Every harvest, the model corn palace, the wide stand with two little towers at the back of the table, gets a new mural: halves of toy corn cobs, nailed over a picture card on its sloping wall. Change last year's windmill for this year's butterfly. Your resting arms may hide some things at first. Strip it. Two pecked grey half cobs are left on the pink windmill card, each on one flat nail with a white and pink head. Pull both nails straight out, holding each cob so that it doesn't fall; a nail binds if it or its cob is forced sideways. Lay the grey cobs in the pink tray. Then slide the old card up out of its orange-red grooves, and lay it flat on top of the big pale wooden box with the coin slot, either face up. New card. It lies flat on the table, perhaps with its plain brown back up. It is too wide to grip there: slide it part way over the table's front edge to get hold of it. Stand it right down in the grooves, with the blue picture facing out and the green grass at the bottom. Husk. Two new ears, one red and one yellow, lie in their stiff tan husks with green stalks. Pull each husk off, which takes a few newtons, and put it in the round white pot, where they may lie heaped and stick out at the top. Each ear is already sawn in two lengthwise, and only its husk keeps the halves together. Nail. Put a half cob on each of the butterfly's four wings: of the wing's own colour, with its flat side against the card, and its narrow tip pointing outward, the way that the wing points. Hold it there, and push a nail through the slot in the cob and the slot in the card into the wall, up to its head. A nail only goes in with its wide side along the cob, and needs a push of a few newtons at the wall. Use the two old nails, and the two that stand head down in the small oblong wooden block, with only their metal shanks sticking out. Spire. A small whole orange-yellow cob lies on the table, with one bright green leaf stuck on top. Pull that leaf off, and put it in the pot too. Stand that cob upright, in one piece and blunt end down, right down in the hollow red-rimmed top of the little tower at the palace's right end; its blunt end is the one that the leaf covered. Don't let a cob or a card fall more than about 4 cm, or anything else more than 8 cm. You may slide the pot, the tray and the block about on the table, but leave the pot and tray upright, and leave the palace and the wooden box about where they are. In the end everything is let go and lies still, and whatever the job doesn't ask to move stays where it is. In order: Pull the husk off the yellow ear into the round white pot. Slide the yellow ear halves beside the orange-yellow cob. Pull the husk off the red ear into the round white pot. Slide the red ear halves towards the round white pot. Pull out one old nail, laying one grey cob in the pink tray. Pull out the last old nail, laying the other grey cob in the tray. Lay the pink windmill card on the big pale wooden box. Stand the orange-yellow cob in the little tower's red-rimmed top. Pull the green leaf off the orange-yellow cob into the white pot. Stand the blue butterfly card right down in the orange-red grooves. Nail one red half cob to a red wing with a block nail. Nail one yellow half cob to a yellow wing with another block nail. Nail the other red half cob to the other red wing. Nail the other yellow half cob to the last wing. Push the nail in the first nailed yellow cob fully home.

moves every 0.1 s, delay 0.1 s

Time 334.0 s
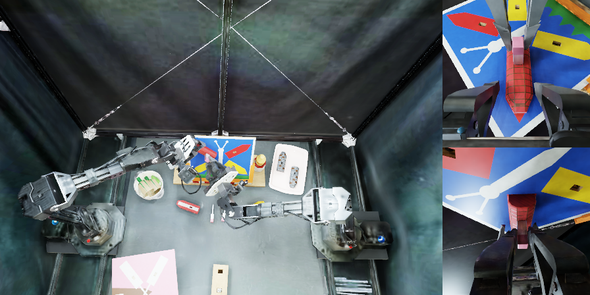C563 R491755372461513591443574465011 L486754379564567538559426532041

R510506519499505500490
R510506519499505499490
R507504515499503500490
R505502512500502500490
R504501511
R503501508500501500490
R501500506501500500490
R500499505
R499499503501499500490
R499499503
R499499503
R499499503
R499500503
R499499503
R499499503
R499499503
R499500503
R499500503
R499499503
R499499503
R499499503
R499500503
R499499503
R499499503
R500499504
R500499503
R500500503
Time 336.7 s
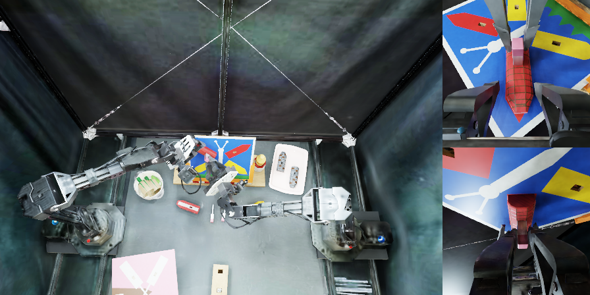C563 R491755372461512591443574465012 L485754379564567538559426532041

R500498500500500500527
R500498498500501500527
R500498498500501500521
R500499497
R500498497
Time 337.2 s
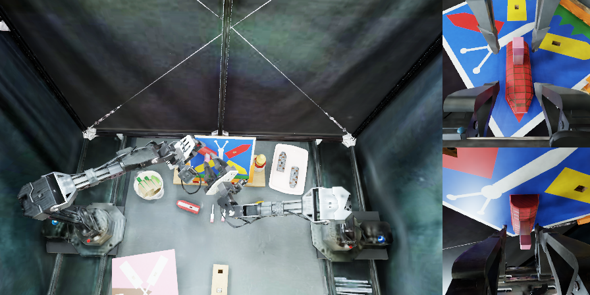C563 R491755373461511591443575466037 L485754379564567538559426532041

R499499497
R499500497
R499499497
R499500498
R500500498
R499499497
R499500497
R499500497
R499500497
R499500497
R499500496
R499500498
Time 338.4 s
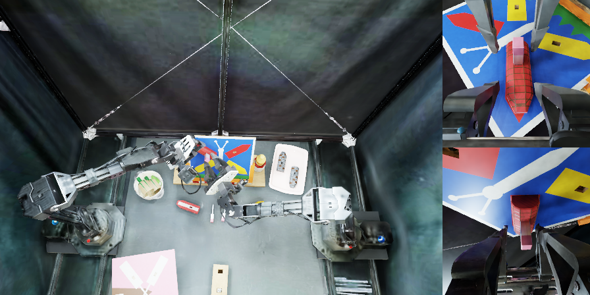C563 R492755373462512592442575466037 L485754379564567538559426532041

hold
hold
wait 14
R506499486 L497493488500501501490
R511497473 L494485477500500501490
R516497460500498499500 L491478469499500500494
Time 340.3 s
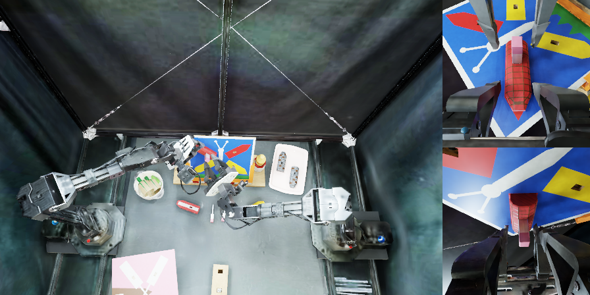C563 R492755371462512592442574466037 L485754378563567538560426532037

R518496456501498498500 L490477466
R518504447507493490500 L501482457492499499500
R518511438514488482500 L512487447486496498500
R516516434519483476500 L526492437480494497500
R514518436522481474500 L534492434478492497500
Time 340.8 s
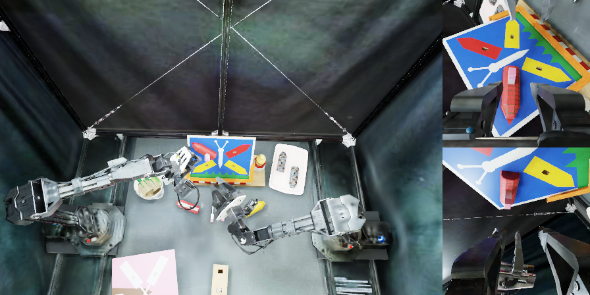C563 R498757346453509588459586469037 L485747359563571532556430544032

R514519443524480475500 L536499434478491499500
R515520447526479476500 L535503434478490500500
R517520448527478477500 L532507432479490501500
R519521449527478478500 L529508432480489502500
R522521450528478479500 L525510430482489503500
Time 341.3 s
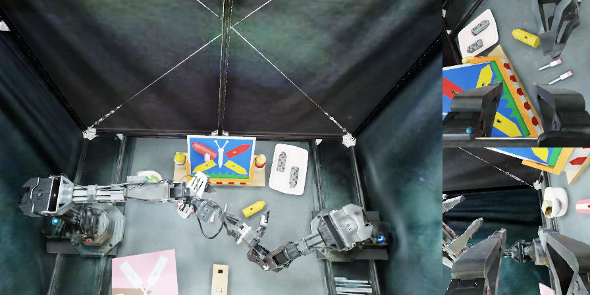C563 R503766320429502571501600499037 L498748329560579515545451575032

R524520451528478480500 L522511430483489503500
R528520452529477482500 L518513430484488504500
R530520453529476484500 L515515429485488504500
R535519455530476486500 L511517429487488505500
R538518457530476488500 L508518430488488505500
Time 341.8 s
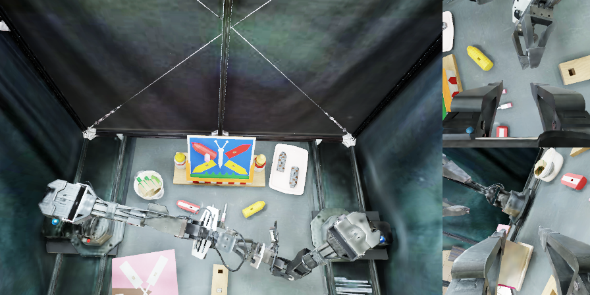C563 R512774299411500545521589541037 L506755301553585505530475592032

R527512474520484493500 L504522430489489505500
R515507491509493497500 L502524432490488504500
R506504503503499498500 L499528437491489504500
R504503506 L498532442493491504500
R504503506 L499535461496494503500
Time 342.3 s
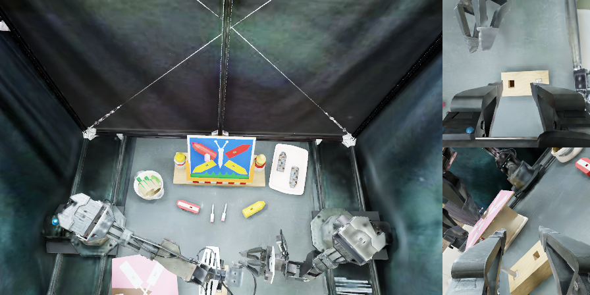C563 R520777286403500524517573566037 L506769269544590499510497599032

R504504506 L502535476498497501500
R504504506 L504533490
R504504506 L502537497
R504504506 L501524500
R504504506 L500511500
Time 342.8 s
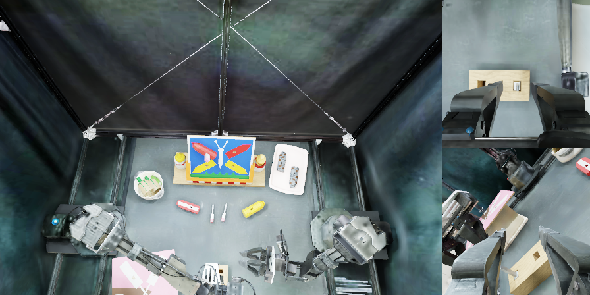C563 R520777286403500524517573566037 L507784260542591497505501600032

R504504506 L500502502
R504504506 L501500501
R504504506
R503503505
R502503505
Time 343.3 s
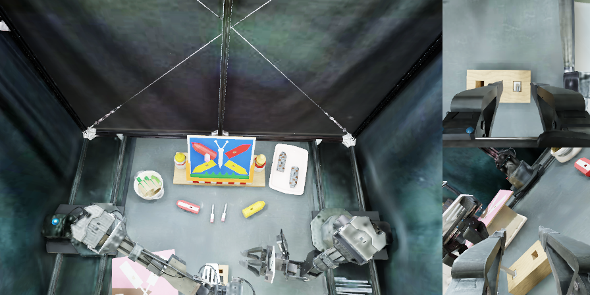C563 R521778287403501524517572567037 L507786260542591497505500600032

R502502505
R502502505
R502503505
R502503505
R502503505
R502503505
R502503505
R502502505
R502503505 L499508500
R502502504 L499515500
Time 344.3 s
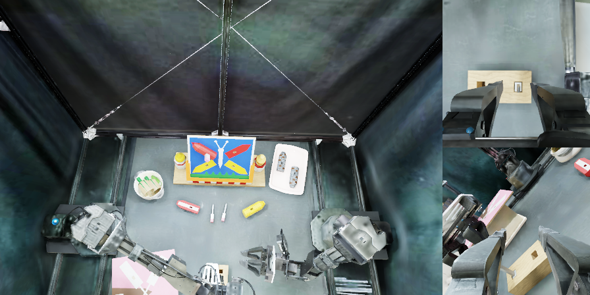C563 R521778287403501524517572567037 L507786261542591498506500600032

R502502504 L499515500
R502502504 L499516501
R502502504 L498515500
R501502504 L498515500
R501501503 L498510500
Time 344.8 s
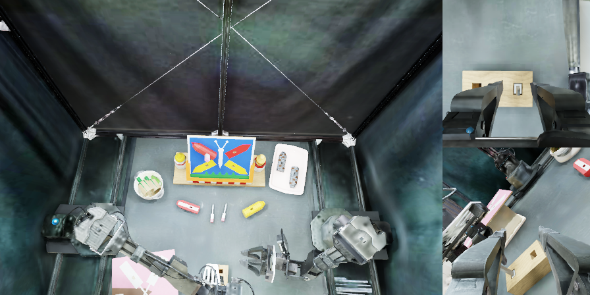C563 R521778287403501524518572567037 L507791260543590498506500600032

R501501503 L498510501
R501501502 L498510501
R501501503 L498511501
R501501502 L498511500
R501501502 L498509501
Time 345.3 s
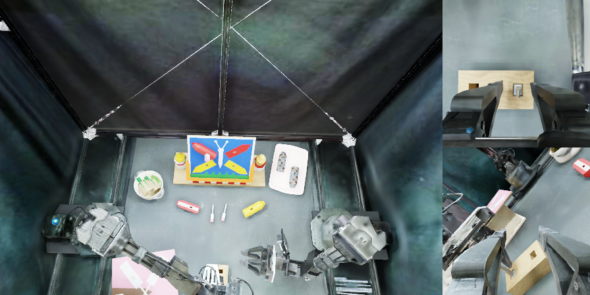C563 R521778287403501524518572567037 L507795260543590498506500600032

R501502503 L498507501
R501501502 L498504501
R501501502 L498503501
R500501503 L499503501
R501501503 L498504501
R501501502 L498504500
R501501502 L498503500
R500501502 L498503501
R500501502 L498503501
R500500502 L498502501
R500501502 L498503501
L498502501
R500501502 L498502501
R501501502 L498502500
R500501502 L498502501
R500501502 L498502500
R501501502 L499502499
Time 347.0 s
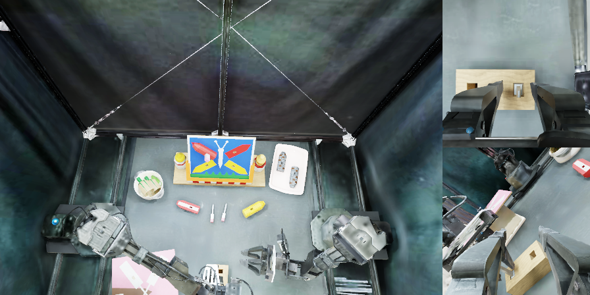C563 R521778287403501524518572567037 L507797261542591498506500600032

R500501502
R500501502
R501501502 L500500500500499500468
L500501500500499500468
R500501502 L500500500500500500482
R501501502 L500501500
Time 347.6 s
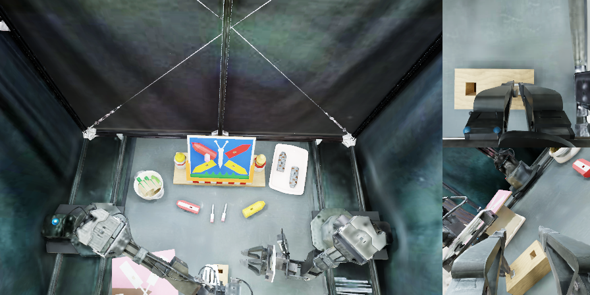C563 R521778287403501524518572567037 L507797260542591498505500600004

R500500502 L500501500
R500501502 L499501500
R501501502
R501501502
R501501502
R501501502
hold
R500501502
R501501502
R500501502
R500501502
hold
R500501502
R501501502
R501501502
R500501502
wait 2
L500492500
L500484500
L501472499
L503461499
L504452501495495499497
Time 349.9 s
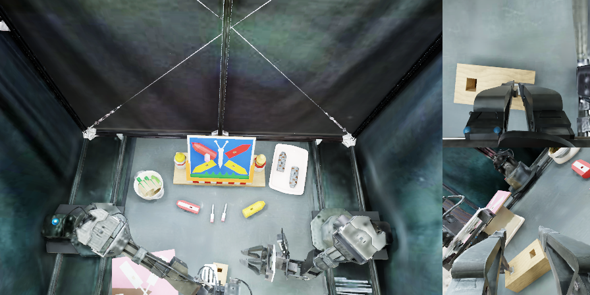C563 R521778288403501525518572567037 L504796261539592500506498600004

L504446503492491499497
L499459512487480504497
L493475519482471508497
L491486523480466510497
L489492523480465511497
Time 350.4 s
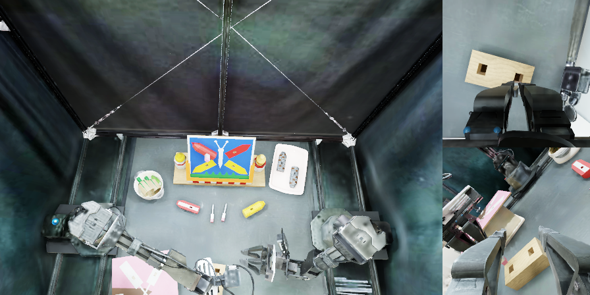C563 R521778288403501525518572567037 L501785264530595494480513597004

L487495519481465513497
L487496517481465513497
L488496515481465513497
L489495514481465513497
L491493513482465513497
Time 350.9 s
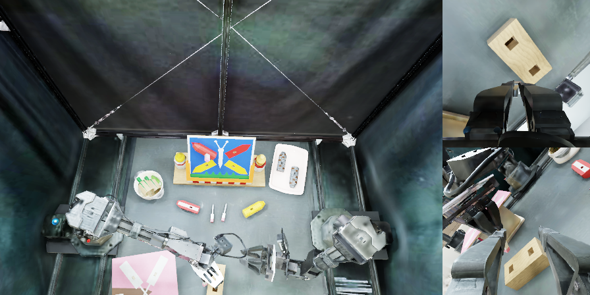C563 R521778288403501525518572567037 L494787272516596479429526566004

L492493512482465514497
L494492511482465514497
L495491511482465514497
L497490510482465514497
L498489510482466514497
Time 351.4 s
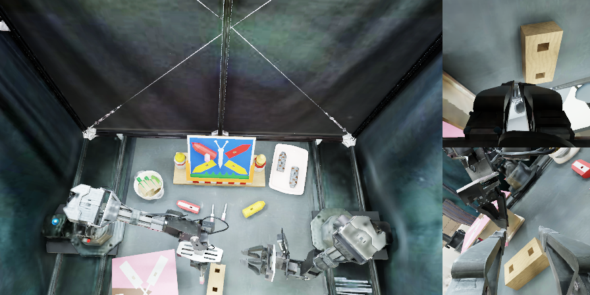C563 R521778288403501525518572567037 L489787277510592461402516513004

L500489511482465515497
L502488511482465515497
L504488512481466516497
L505486512481466516497
L507486514481466516497
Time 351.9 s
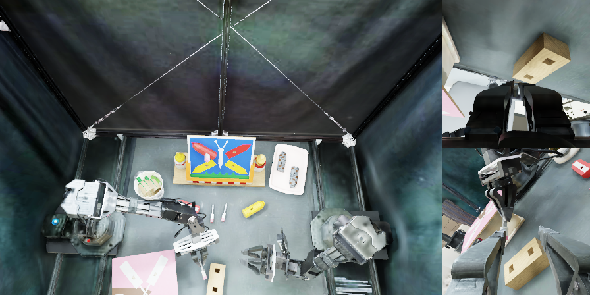C563 R521778288403501525518572567037 L488785281514582444409488461004

L508486515480466516496
L511486516480466516497
L513485518480466516497
L514485520479467516497
L517484522479467515497
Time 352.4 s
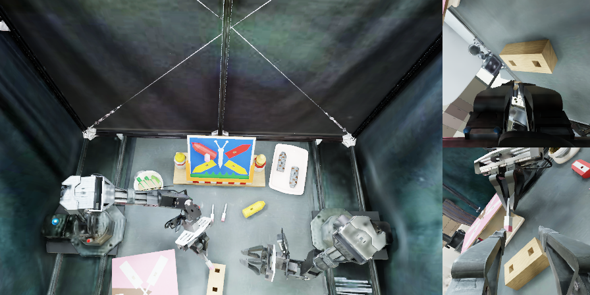C563 R521778288403501525518572567037 L490782287526569432446452431004

L522485522480469513497
L526486521481471512496
L532489512488481507497
L536494504494490504497
L529493500497496500497
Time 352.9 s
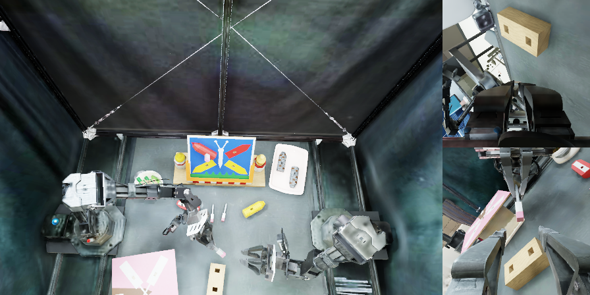C563 R521778288403501525518572567037 L499778294541558430484429431004

L517494498
L509495499
L507494501
L506494501
L506494500
L506494501
L506494500
L506494501
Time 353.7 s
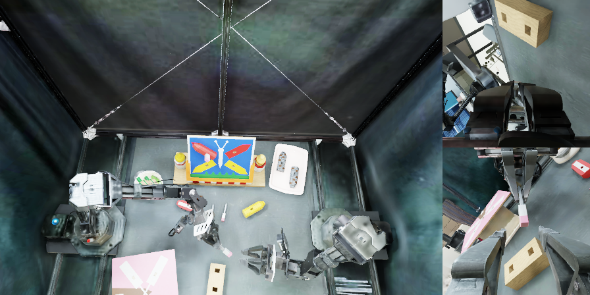C563 R521778288403501525518572567037 L503778294542558430485429432004

L505496501
L503497501
L502499501
L501499501
hold
hold
hold
L501499501
hold
L501498501
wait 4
R493500502501500501500
R486501503502499501500
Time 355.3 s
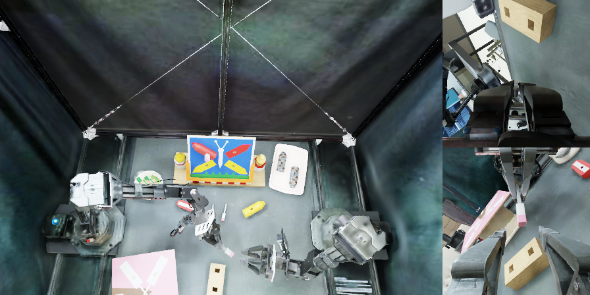C563 R521778288403501525518572567037 L505777294543557430485428432004

R488500503
R486498502501500502500
R486498499502499502500
R485497501502500503500
R489497501
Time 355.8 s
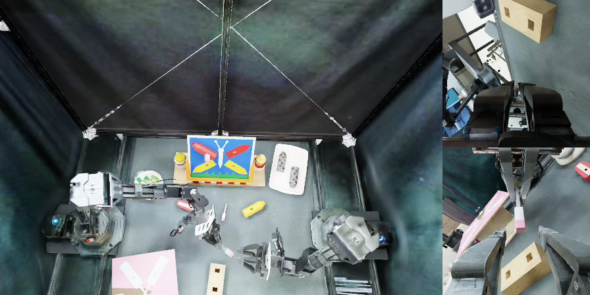C563 R517779289403500524517570570037 L505777294543557430485428432004

R490497501
R490496500
R489497500501500502500
R489498501
R490497501502500502500
